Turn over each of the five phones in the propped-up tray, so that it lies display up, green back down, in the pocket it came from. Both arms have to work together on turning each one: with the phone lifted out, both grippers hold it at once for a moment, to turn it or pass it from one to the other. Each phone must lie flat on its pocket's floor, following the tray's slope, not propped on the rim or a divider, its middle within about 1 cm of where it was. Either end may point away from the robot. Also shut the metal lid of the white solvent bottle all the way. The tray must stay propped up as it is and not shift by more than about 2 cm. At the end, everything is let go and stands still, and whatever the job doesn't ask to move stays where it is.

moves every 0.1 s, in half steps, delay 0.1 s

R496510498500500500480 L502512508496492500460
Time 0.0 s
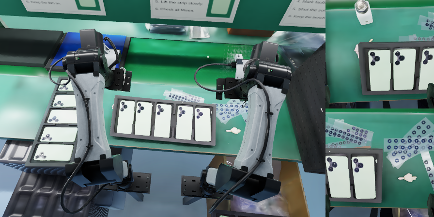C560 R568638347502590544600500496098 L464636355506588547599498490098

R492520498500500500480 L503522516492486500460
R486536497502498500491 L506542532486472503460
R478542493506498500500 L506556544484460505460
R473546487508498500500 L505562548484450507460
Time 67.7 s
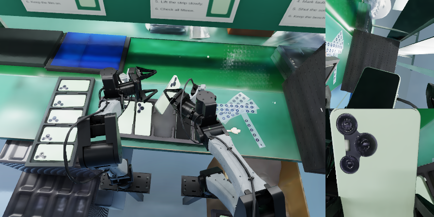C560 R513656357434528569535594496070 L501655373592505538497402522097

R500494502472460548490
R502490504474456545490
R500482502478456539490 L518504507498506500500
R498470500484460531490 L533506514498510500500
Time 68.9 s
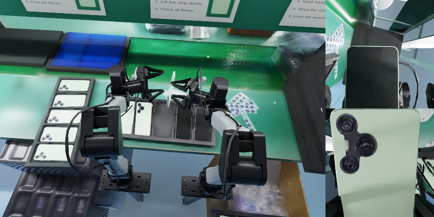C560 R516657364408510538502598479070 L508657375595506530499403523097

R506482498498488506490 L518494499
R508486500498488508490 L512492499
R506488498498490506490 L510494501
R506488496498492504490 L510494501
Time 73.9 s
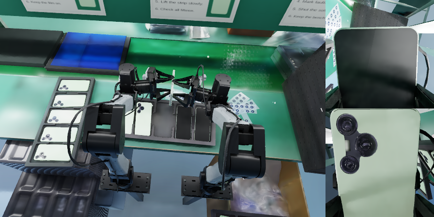C560 R517654365405506530499597477076 L518657371599504516500403523070

R500502500500500500517
R500514498
R500518498492500500500
R500518498490500501500
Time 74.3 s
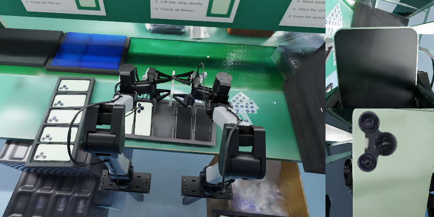C560 R517652365405506531500598481098 L518657370599505516501403524070

R516518503492506500500 L494498504502498500490
R531514510496510500500 L486498507
R557512519496520500500 L486498507502492500490
R575512522496524500500 L490498505504490502490
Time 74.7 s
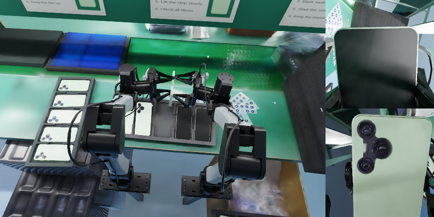C560 R520653366406506534499598480098 L518657370599504516501403524070

R575512520496524500500 L488498505504488502490
R563512515496520502500 L486496507506478508490
R555512511496518502500 L484498509509470510490
R534514506494510502500 L480500507517460517490
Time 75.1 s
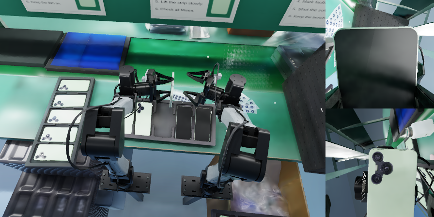C560 R532653370411506546497598481098 L517657369598506520501403524070

R516518501492506502500 L478504507519456523490
R504518498492502502500 L478510507524452529490
R504518498492502502500 L476510507530452532490
R502518498492500502500 L478516505528456537490
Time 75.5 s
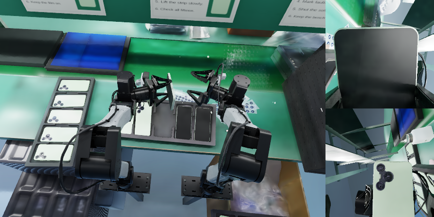C560 R535652371413506549496598482098 L515658366591514538507402518070

R502518498492500502500 L476518503526456541490
R502516498494500502500 L476520501528460543490
R502512498 L474522499529462547490
R502508500 L472526499527466549490
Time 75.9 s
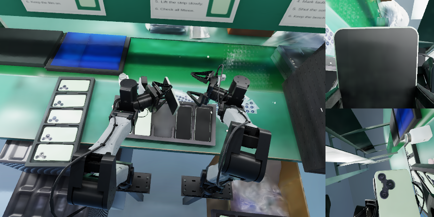C560 R535654370413506549495598479098 L513660362580525555523403510070

L472528497527468553490
L470528498525470555490
L470530496523474555490
L470530498521476557490
